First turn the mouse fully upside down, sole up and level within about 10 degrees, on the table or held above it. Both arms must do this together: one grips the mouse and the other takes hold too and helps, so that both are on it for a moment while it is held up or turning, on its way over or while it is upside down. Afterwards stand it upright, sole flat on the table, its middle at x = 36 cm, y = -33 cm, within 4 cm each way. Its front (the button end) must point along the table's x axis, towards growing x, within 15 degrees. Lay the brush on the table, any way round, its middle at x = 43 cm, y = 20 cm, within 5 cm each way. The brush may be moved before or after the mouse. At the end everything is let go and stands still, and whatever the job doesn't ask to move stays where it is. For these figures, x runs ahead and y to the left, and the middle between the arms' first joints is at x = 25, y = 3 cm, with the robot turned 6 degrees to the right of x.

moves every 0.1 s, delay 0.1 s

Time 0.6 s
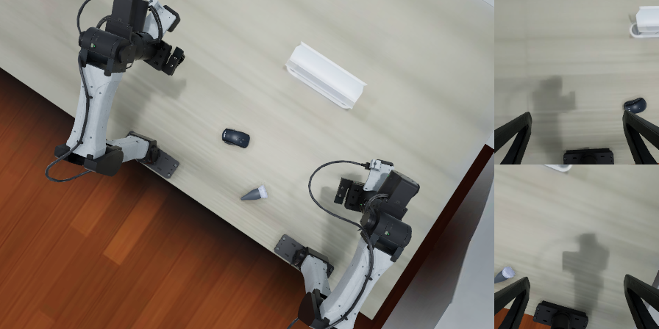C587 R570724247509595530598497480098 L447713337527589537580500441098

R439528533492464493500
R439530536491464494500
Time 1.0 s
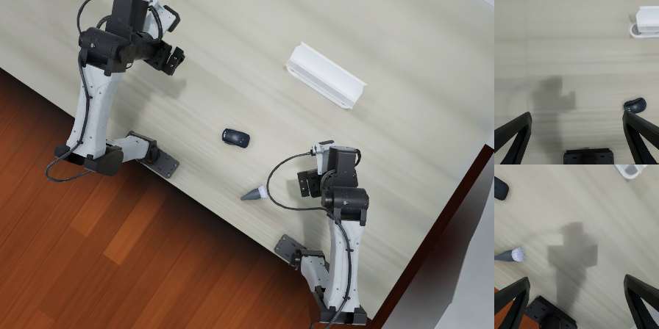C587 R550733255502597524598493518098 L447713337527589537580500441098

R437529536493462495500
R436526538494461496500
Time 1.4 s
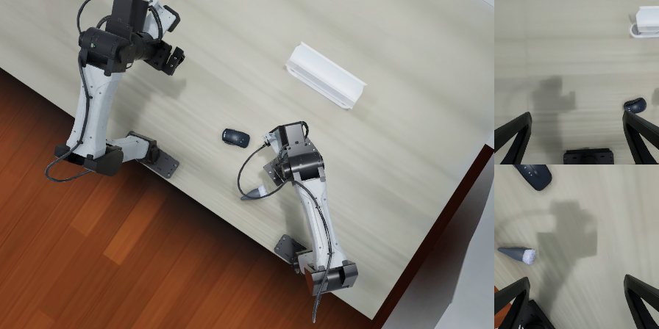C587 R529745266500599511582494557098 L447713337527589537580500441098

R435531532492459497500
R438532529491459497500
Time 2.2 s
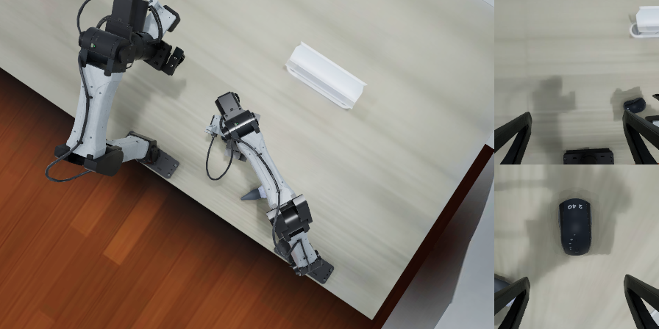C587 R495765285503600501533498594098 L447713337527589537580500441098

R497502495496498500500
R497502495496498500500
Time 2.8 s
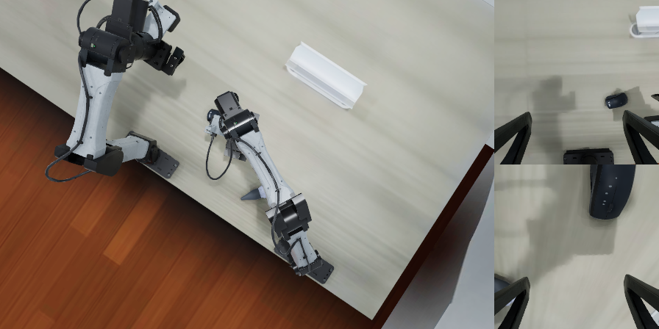C587 R495765285502600501532499595098 L447713337527589537580500441098

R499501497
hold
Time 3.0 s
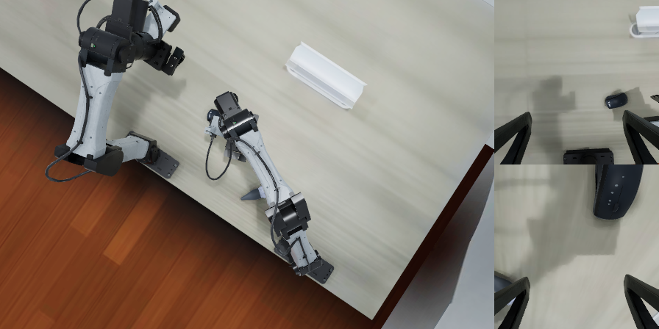C587 R494766284503600498531501595098 L447713337527589537580500441098

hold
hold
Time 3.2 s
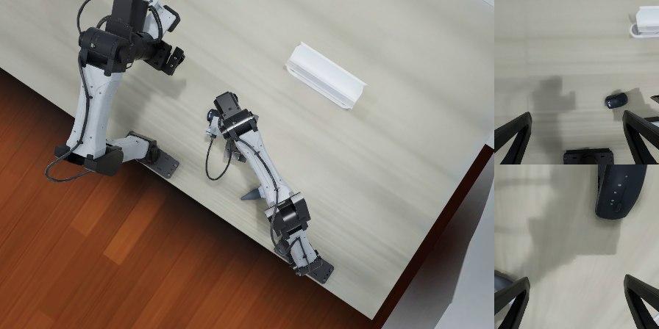C587 R494766283503600498531501595098 L447713337527589537580500441098

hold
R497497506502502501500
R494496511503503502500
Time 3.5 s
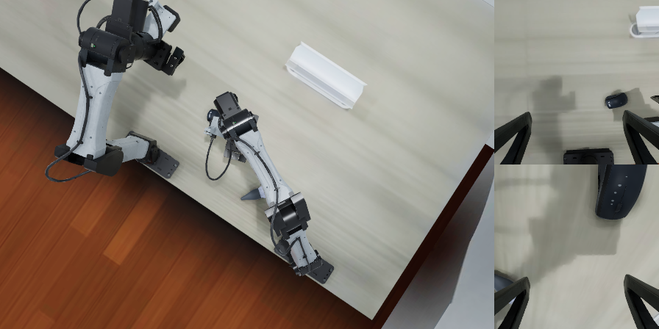C587 R494766284502600498531501595098 L447713337527589537580500441098

R486493526505508503500
R480494537506512505500
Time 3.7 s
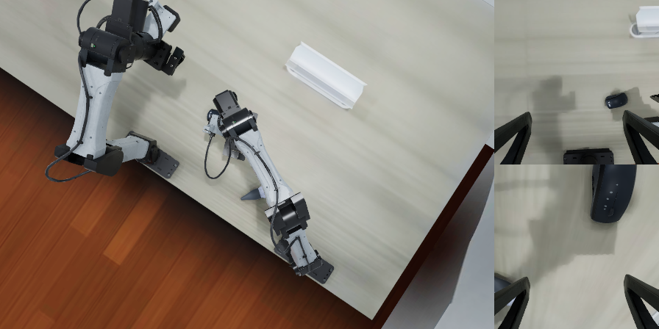C587 R493764286501600500531499595098 L447713337527589537580500441098

R478502540506515505500
R481510533504516504500
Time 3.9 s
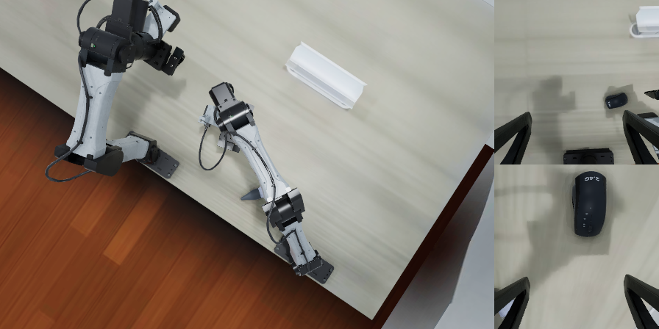C587 R490762292498600505534496594098 L447713337527589537580500441098

R490516517501513502500
R496518506500509501500
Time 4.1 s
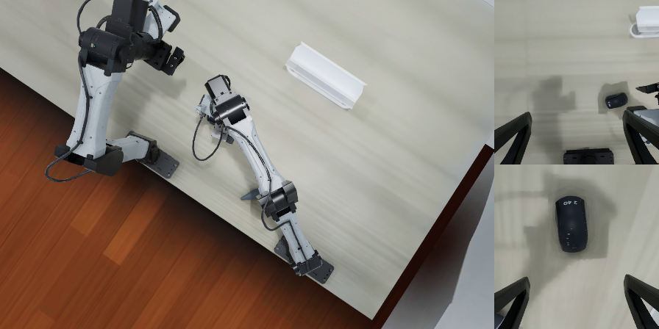C587 R485764300495599510542493590098 L447713337527589537580500441098

R501512498499506500500
R499499503503504502500
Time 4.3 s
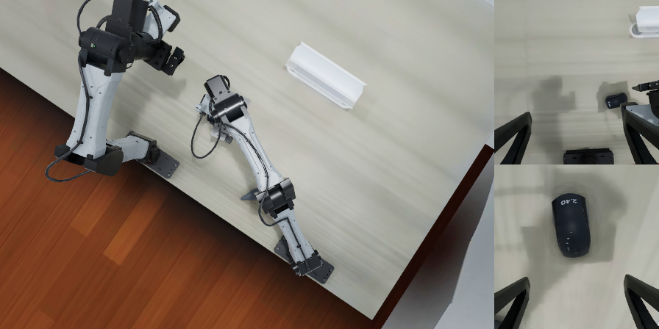C587 R485768299497600507545495589098 L447713337527589537580500441098

R496483509507503504500
R496480509507503504500
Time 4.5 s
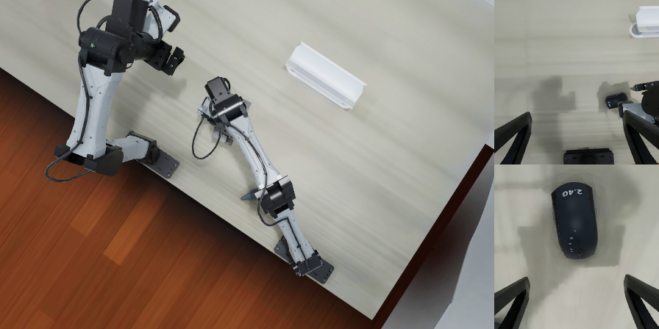C587 R486773298498600503546498589098 L447713337527589537580500441098

R497480507506502503500
R497480507506502503500
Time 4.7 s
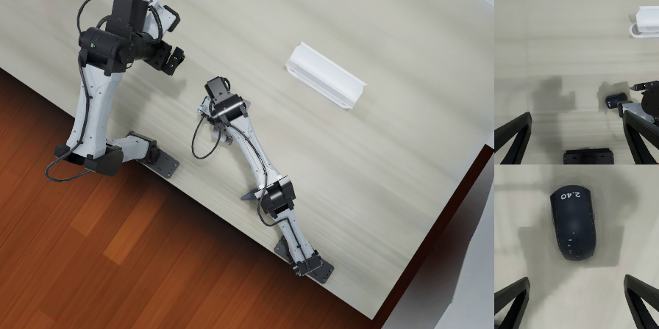C587 R486773299498600504546497589098 L447713337527589537580500441098

R497481506506502503500
R498485505505501502500
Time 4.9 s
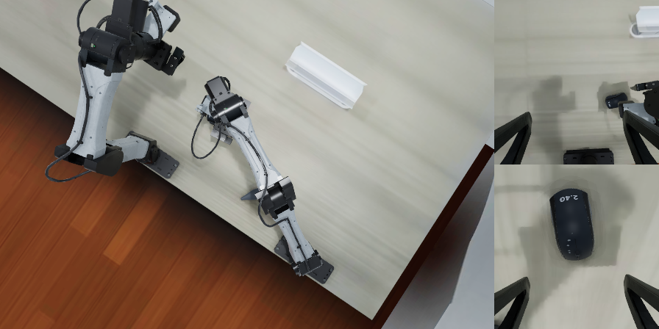C587 R485771299497600506547496588098 L447713337527589537580500441098

R499493503
R501503500
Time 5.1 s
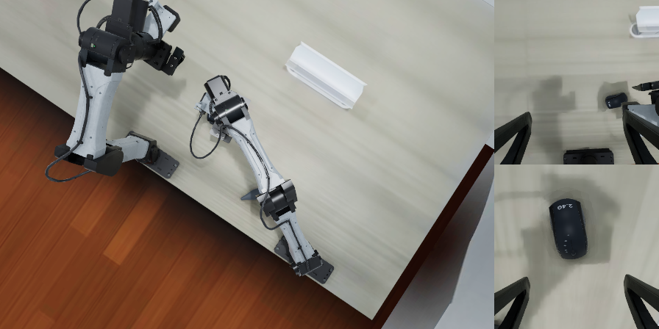C587 R485766300495599511548493588098 L447713337527589537580500441098

R501510499
R502510498497500498500
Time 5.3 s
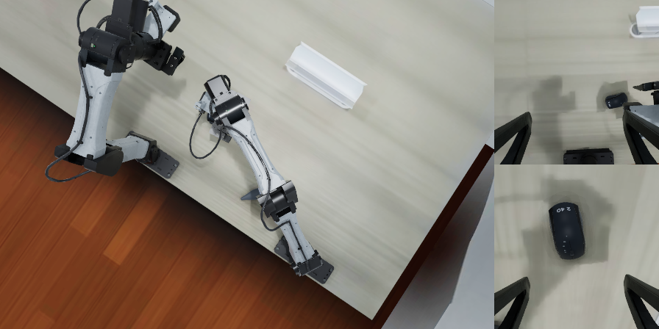C587 R484765301494599512548493587098 L447713337527589537580500441098

R502510498
R502509498
R501509498
R501509499
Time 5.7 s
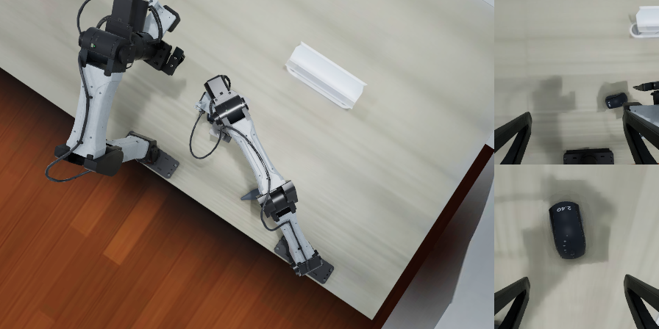C587 R485766301494599511548493587098 L447713337527589537580500441098

R501507499
R501503499
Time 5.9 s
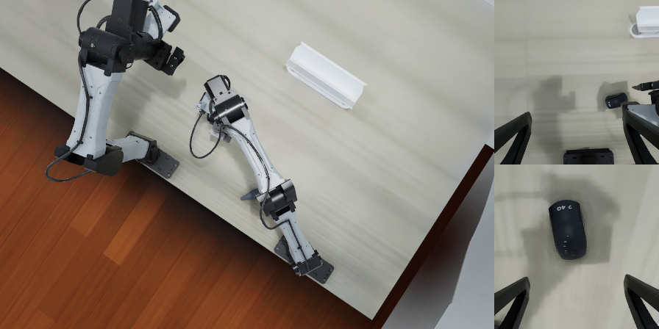C587 R485767300495599510548494588098 L447713337527589537580500441098

hold
hold
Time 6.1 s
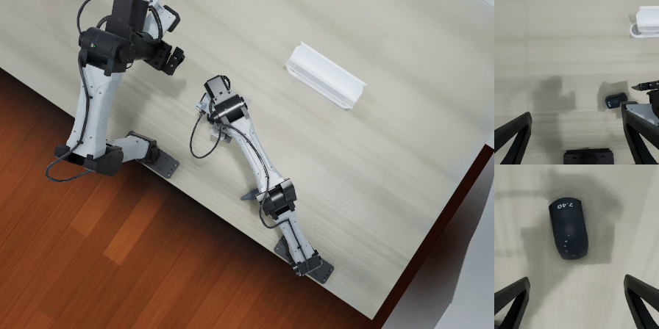C587 R485768300496600509548495588098 L447713337527589537580500441098

hold
hold
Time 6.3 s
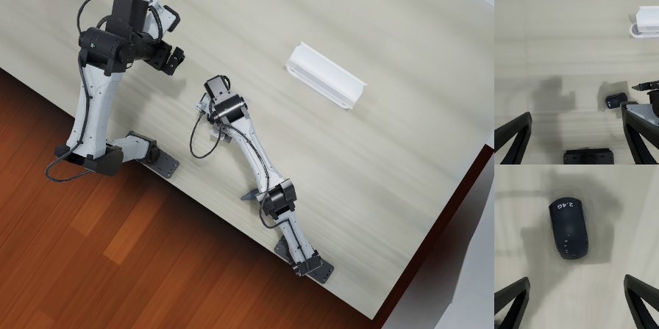C587 R485768300495600509548494588098 L447713337527589537580500441098

hold
R497502502501499500500
R494505503501497500500
R487515506501493500500
R483526508501489499500
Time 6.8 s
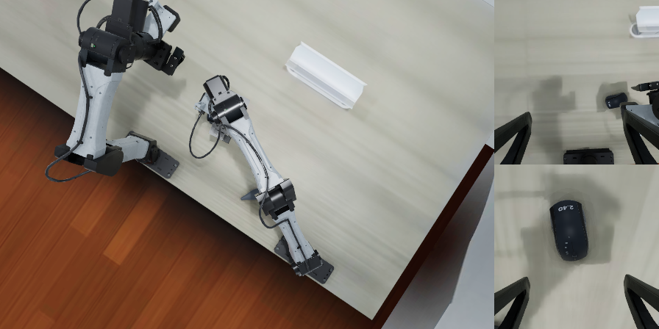C587 R484768301495599510547494588098 L447713337527589537580500441098

R484536506500488498500
R487540505500488498500
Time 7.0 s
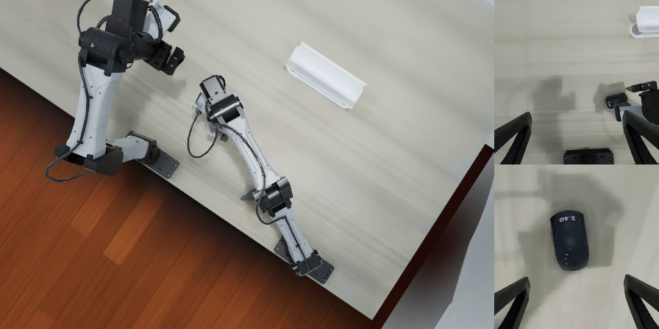C587 R481772302495599510543494590098 L447713337527589537580500441098

R491535505501491499500
R495531507502494500500
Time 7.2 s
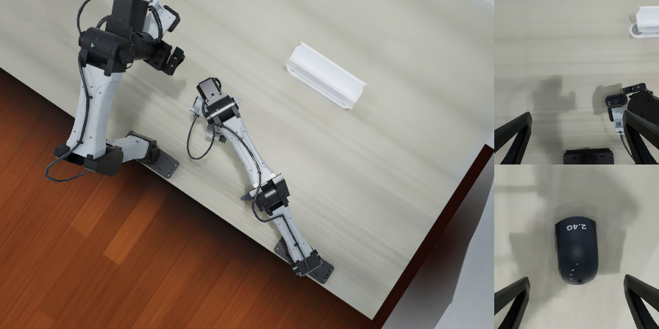C587 R479778301496600508538494592098 L447713337527589537580500441098

R497524507502496501500
R497516507503498501500
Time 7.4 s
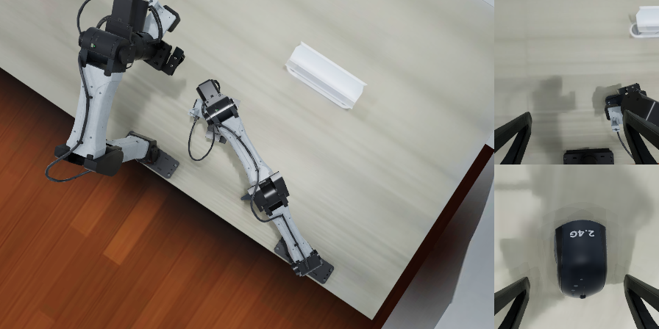C587 R478782301496600507536495593098 L447713337527589537580500441098

R497508507503498501500
R498504505
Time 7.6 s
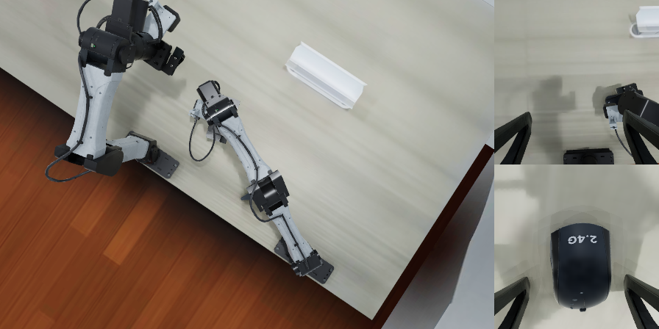C587 R478785302496600508536494593098 L447713337527589537580500441098

R499502504
R499502502
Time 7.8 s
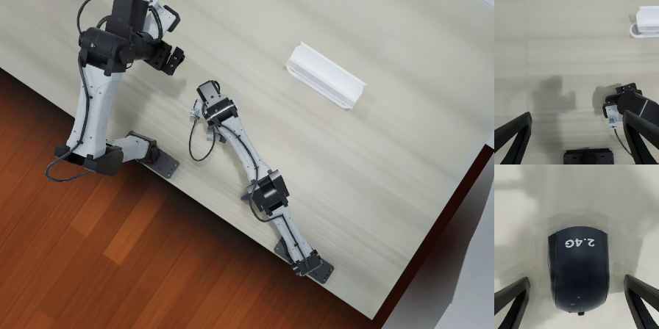C587 R478785302496600509536493593098 L447713337527589537580500441098

R499502502
R500502502
